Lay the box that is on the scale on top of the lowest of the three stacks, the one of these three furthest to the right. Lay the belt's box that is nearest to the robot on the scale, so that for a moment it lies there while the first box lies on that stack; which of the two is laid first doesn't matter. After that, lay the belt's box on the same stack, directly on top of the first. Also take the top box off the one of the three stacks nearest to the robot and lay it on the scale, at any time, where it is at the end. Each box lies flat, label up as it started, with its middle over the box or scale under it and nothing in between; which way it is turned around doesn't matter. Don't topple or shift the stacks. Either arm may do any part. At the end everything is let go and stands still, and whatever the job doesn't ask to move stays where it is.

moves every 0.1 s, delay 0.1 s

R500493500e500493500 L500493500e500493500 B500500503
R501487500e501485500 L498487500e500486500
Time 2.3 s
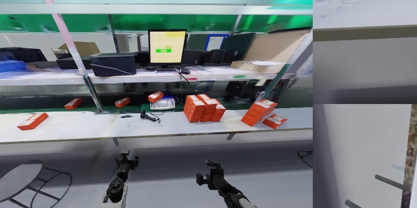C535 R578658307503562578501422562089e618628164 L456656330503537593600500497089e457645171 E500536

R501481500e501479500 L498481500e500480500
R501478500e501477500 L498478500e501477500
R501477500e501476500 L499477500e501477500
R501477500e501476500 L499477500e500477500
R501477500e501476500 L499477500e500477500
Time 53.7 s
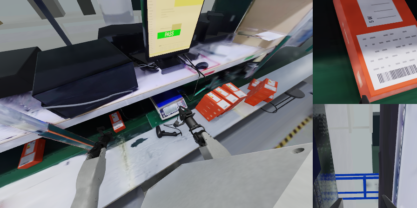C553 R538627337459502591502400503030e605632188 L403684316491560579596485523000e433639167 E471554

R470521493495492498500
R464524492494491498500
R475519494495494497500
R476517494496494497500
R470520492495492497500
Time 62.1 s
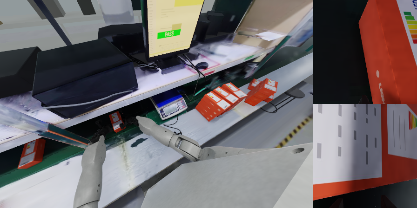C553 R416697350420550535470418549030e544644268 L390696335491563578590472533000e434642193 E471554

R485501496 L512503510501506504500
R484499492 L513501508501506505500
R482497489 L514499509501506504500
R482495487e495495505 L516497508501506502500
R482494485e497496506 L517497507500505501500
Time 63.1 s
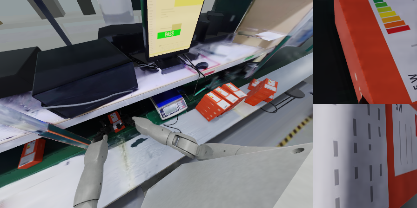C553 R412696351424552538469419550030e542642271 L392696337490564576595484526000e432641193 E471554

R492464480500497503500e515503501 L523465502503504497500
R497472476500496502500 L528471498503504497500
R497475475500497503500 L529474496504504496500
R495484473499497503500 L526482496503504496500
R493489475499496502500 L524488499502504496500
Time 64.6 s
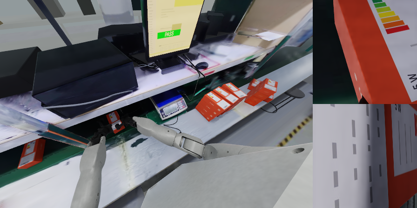C553 R416685345424552538470419550030e552645270 L396685331490564577595484526000e433642185 E471554

R489489481500497503500 L520488504504504496500
R492488476500497503500 L523487499504504496500
R497486464500497503500 L528485488505505495500
R503489453499496502500 L532486478505505495500
R500492459499496502500 L530489484505505495500
R501493459499496502500 L530489483505505495500
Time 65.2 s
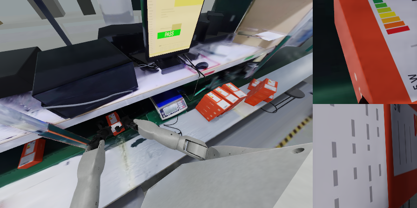C553 R419682338423550540471418549030e557647266 L399682324491561578595482525000e434641177 E471554

R503490457499496502500 L532486480505505494500
R504484453500496503500 L533479477507506495500
R506489450499496502500 L534483475506506495500
R507493447499496501500 L535486473505506494500
R507492449499496502500 L535484475505506494500
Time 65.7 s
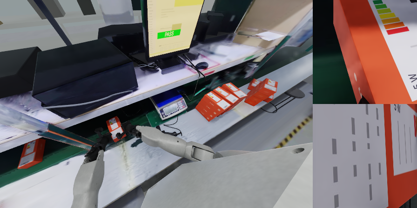C553 R425679324423550540472417548030e567649259 L406679311494558581595479522000e437640162 E471554

R511489454499497502500 L540483478506507494500
R516488457499497502500 L545480482506507494500
R513489464499497502500 L542481488505507495500
R518489471498498502500 L546482496504508495500
R523488476498499502500 L551479502505509495500
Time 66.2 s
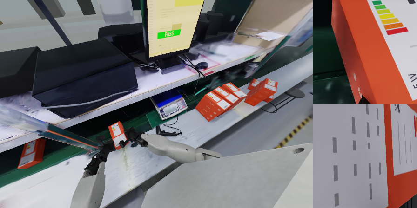C553 R436676312424549542473417548030e579651250 L416677299499557582595476518000e440636148 E471554

R522486481499498503500 L551478505505509495500
R523489483499498502500 L552480508504508496500
R525489485498499502500 L554480510503509496500
R528487488498499503500e528494485 L557479512503509495500
R528486490499499503500 L557478514504509495500e513507509
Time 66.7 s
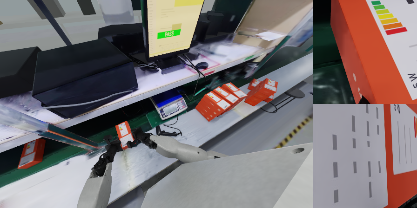C553 R451672311425549545475417549030e593649246 L431673299505556583597476511000e443636146 E471554

R527486490499500503500 L556477516504509495500
R525487490 L554477515504509495500
R523485495499500502500 L552476519504509494500
R522484499499501502500 L552475523504509494500
R520485500499501502500 L550476524505508493500
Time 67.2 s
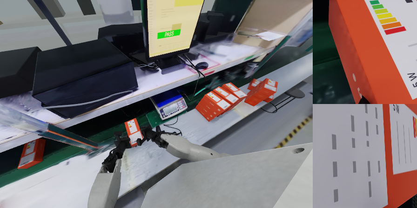C553 R469668315428548550479416550030e606646242 L447669304512556582597475503000e446639151 E471554

R519485503499501503500 L549475526505508493500
R518486505499501502500 L549476527505509493500
R518486507499502502500 L549476529505509493500
R517486508499502502500 L548475529505509492500
R517486508499502502500 L549476529505509492500e504507531
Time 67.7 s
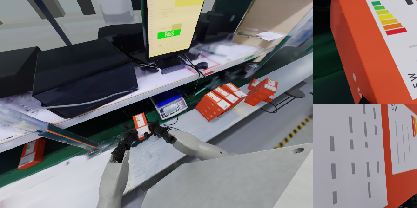C553 R483663324433547557484416551030e615642242 L461664315518553583596472496000e449644162 E471554

R517487508499501501500 L549477528505509492500e503506531
R517487509499501501500 L548476529505509492500
R516486511499501502500 L547476530505509492500
R515488511499501502500 L547477528504508492500
R512490513499501502500e504497499 L545479530504508493500
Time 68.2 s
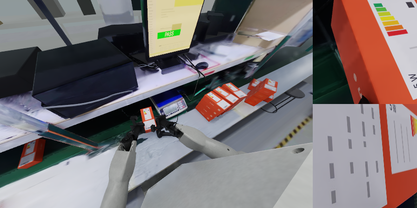C553 R496659335439548563488415552030e621640243 L474660328526549583594468489000e451647175 E471554

R510492516499501502500e501498501 L543480532503508493500e504502538
R507492514 L540481530503508494500e501500536
R503493517500499502500 L536481532503508495500
R503495521 L535483534503507495500
R501496520499498502500 L535484532503507495500
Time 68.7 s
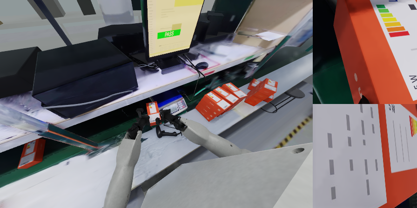C553 R506657347443548567491415552030e623638245 L483659342531548582593466484000e453648190 E471554

R502495522499498502500 L535483533503507495500
R502495524500499502500 L535484534503507495500
R501496522 L534484532503507495500e502493538
R501495522500499502500 L534482533503507496500e502492539
R501495524 L534482534502507496500
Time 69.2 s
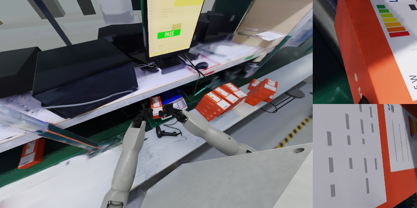C553 R512657361445548569493415553030e622638251 L489659357534547581592466481000e455647206 E471554

R500495523500498502500 L533482532502507495500
R501495525500499502500 L535482533503507495500
R502496526 L536484535503507496500
R500497520 L533484529503506496500
R499498517500499502500 L532485525503506496500
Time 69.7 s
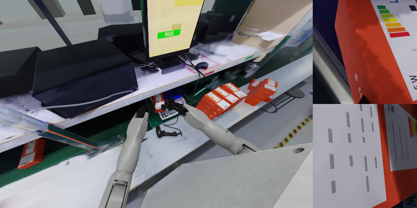C553 R518658376447548570494416554030e621638258 L495660373538547580591465478000e457644222 E471554

R497501516 L531489524503506496500
R495507510 L528495517502506497500
R492507503500498502500 L525495510502505497500e502492515
R490504497500497502500 L521493503502505496500
R490504494500497502500 L518494500502505496500
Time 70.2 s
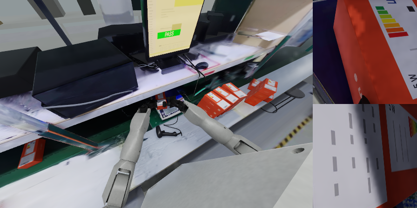C553 R522661384449548571495415553030e619638262 L498662381540546579590465475000e459641230 E471554

R494501493500496502500 L512492498502504496500
R498500492499497502500 L507492498501504497500
R505500493499497502500e505498492 L500492497501504497500
R511499495 L493491497501503498500
R513495491 L488489493
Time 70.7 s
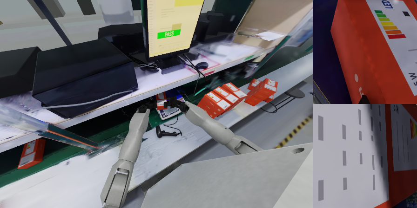C553 R524662383446547570496416553030e621638260 L499662380544544578588462471000e457641230 E471554

R514492486 L485486488
R513487476 L488484477
R511485469 L491483469
R506489472 L497490472
R503491473499500499500 L499491471
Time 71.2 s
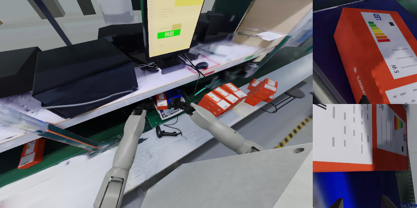C553 R529656375445545570496415552030e628635252 L495653373545541579587462470000e452642223 E471554

R502488472500502499500 L497487469500499501500
R501485468502502500500 L497482463
R501491478 L496491475
R499496483502502499500 L493496475500499501500e485500477
R496495484504505499500 L489495471501498502500e482499471
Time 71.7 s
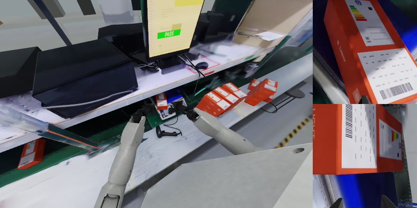C553 R530651363446545571496414551030e633633244 L494649359545541579588462470000e450645210 E471554

R494491480506506499500 L487490463503498503500
R494497482502503500500 L491497475
R495500488503504500540 L491501475501498502500
R494498491507507499540 L485499472503497502500
R491497490508508499538 L482493465505497503500e482495460
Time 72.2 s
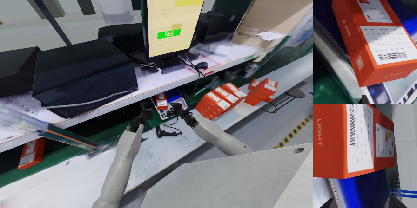C553 R528648357454538580498409542053e631634238 L491647346541540582589465472000e444645198 E471554

R490501489504505500518 L485502473502498503500e484494470
R493497492505505500507 L486503473501498503500
R493496492507507499500 L485498471503497502500
R491497490508508499500 L486494465504497502500
R490500490505505500500 L487502473501498503500
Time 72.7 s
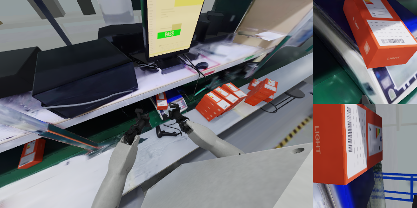C553 R524648352463529588500405531080e625637232 L484644333536535586592470473000e438644182 E471554

R493498493505506500500 L487503473501498503500
R494498493507508499500e475509479 L485498470503497503500
R491498490508508499500e467510473 L482493465505496503500
R489502489504505501500 L488502473501498502500
R492502490504506500500 L489504473501498502500
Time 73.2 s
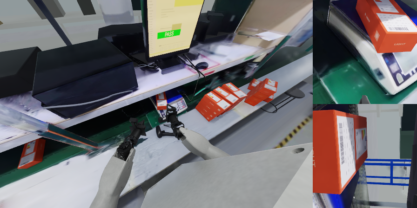C553 R519646348473518595501402519080e615641224 L477644319531532589594475477000e433639165 E471554

R494499491507508498500 L486499470503497503500
R492499490508508499500e462505468 L483494467504497504500
R489501490504505500500e460504465 L489503472e497485468
R492501491504505500500e460502465 L491501478501499502500e500488474
R494502491503505500500 L492497482502498501500
